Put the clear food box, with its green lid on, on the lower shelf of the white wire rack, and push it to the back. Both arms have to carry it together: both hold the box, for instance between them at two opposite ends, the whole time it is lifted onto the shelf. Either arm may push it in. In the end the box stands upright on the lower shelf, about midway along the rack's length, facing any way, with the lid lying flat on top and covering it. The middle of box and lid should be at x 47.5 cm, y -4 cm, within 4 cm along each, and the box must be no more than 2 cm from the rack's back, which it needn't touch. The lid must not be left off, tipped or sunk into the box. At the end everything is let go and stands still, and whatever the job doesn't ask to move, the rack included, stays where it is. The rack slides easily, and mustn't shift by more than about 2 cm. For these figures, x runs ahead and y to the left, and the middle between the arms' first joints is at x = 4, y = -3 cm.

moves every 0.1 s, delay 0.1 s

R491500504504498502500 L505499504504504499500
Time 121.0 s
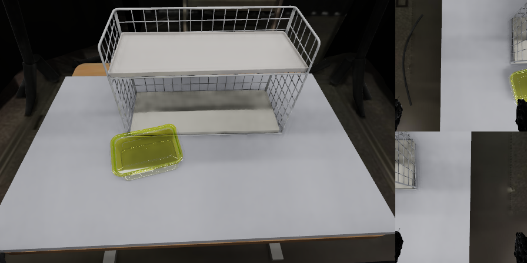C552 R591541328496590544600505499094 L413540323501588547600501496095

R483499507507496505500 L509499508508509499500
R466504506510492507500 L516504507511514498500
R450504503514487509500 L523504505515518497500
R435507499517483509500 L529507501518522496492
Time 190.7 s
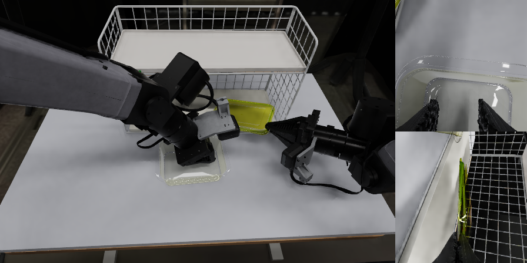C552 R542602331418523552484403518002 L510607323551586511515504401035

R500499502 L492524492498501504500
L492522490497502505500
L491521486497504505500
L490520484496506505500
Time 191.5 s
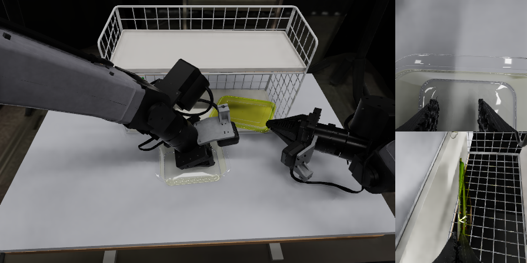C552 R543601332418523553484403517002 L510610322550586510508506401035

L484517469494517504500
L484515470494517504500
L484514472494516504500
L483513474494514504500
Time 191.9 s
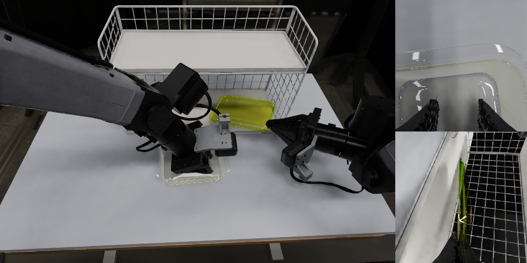C552 R543601332418523553484403517002 L509611317551586502491507401035

L484512479494509504500
L486512484495505504500
L487511485495503504500
L488511486494502504500
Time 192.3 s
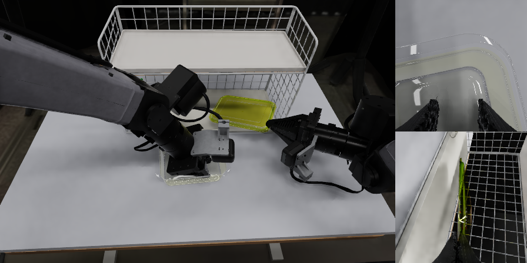C552 R543601332418523553484403516002 L509612315550587498483507402035

L488511486494501504500
L488511486494501504500
L488511486494501504500
L488511486494501504500
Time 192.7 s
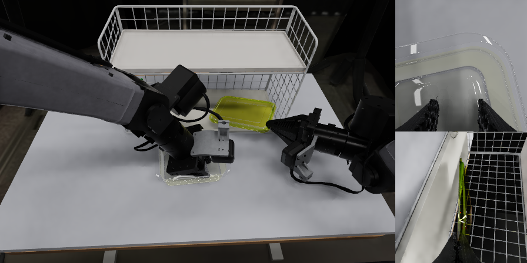C552 R543601332418523553484403517002 L509612315550587498482508402035

L489510487494501503500
L492508490495500502500
L493507492496500502500
L494506493497500503500
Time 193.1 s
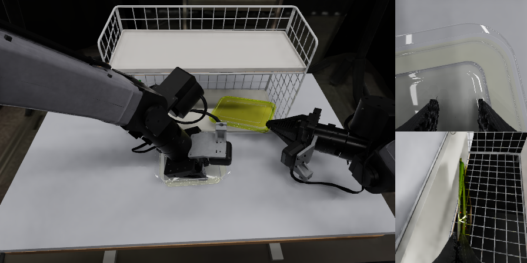C552 R543601332418523553484403517002 L507612314550587496482505402035

L494506494498500503500
L494506494498500503500
L494506494498500503500
L494506495498500503500
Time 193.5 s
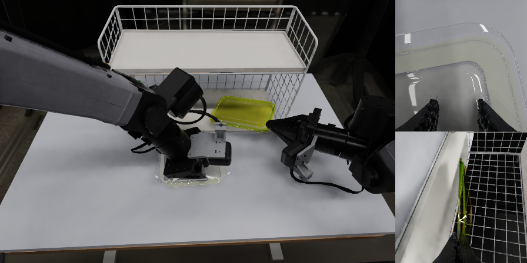C552 R543601332418523553484403517002 L507613314550586495482504402035

L495505496499500503500
L495505496499500503500
L495505496499500503500
L495505497499500503500
L494505497499500503500
L495505497499500503500
L495505497499500503500
L495505497499500503500
L495505497499500503500
L495505497499500503500
L495502497498498504500
L496499497497496505500
L499497498497496505500
L503495500498496505500
L509494503499497504500
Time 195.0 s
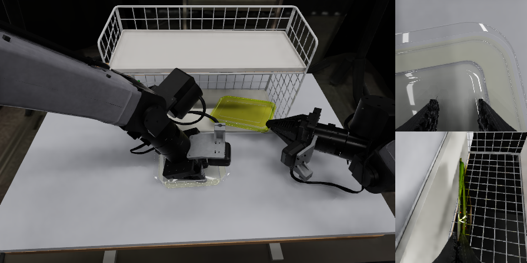C552 R543601332418523553484403517002 L507613313549587493482503402035

L515493505500497502500
L517493506501498500500
L518493508503499498500
L517493506503501497500
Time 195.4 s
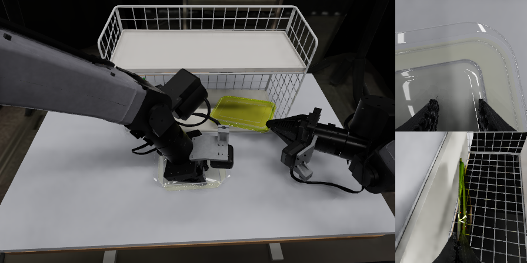C552 R543601332418523553484403517002 L507613311545589492483500402035

L517493503503502497500
L517493501503503496500
L516492499503503496500
L515493497503503496500
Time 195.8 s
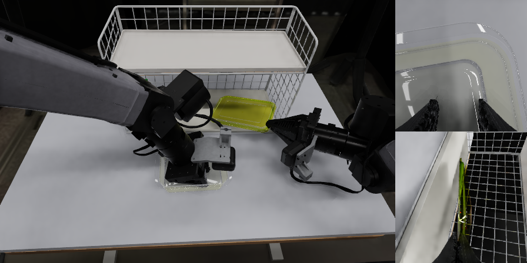C552 R543601332418523553484403517002 L508613310545589491481499402035

L514493496504504496500
L513493494503504496500
L511493493503503496500
L510493495503502497500
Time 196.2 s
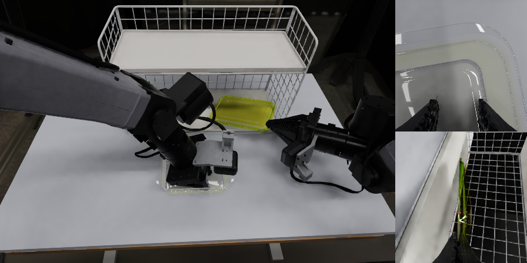C552 R543601332418523553484403517002 L509613308545589490479500402035

L510493497503502497500
L510493500503501497500
L509493501503501497500
L509493502503501497500
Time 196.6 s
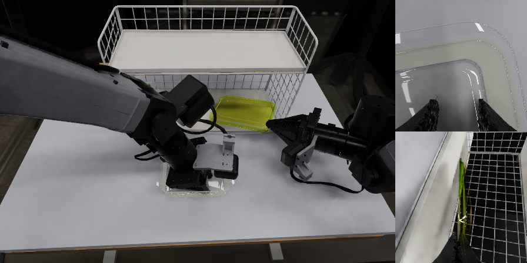C552 R543601332418523553484403517002 L509613306545589489478500403035

L509493502503501497500
L509493502503500497500
L508493504502500497500
L506493506502499497500
L505494507502499497500
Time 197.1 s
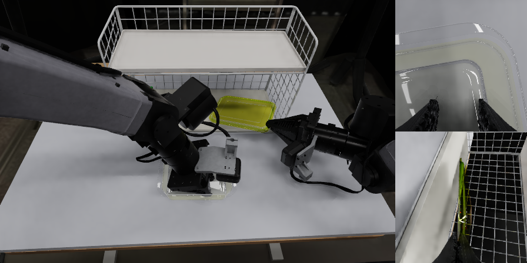C552 R543601332418523553484403517002 L510613305545589489476500403035

L505494507502499497500
L505494507502499497500
L504494506502499498500
L504494506502499498500
L504494506502499498500
L504494506502499498500
L504495505502499498500
L505495505502500498500
L504495504
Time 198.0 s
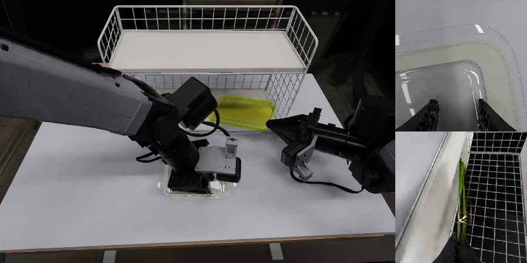C552 R543601332418523553484403517002 L510613305545589489476500403035

L503496504
L503496503
L503497502
L502499501
